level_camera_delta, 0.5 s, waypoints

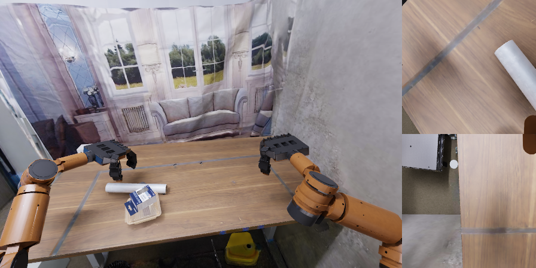R 312 501 628, -1 100 0, -57 0 -82, 106, tips -93 -61 159, -145 -172 148, -121 -193 144, -37 -90 42, -19 -109 35. L -379 566 650, -1 99 -14, -15 14 98, 92, tips -95 63 157, -133 160 152, -109 181 150, -37 90 42, -18 109 34. Base. Camera 695, 0 47 88, 100 -1 0

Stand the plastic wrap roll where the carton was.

R500500500500500500499t500499500i500500500m499499500r500500500l500500500 L508597501500498500491t500502499i506494502m506493502r500500500l500500500 B500500500
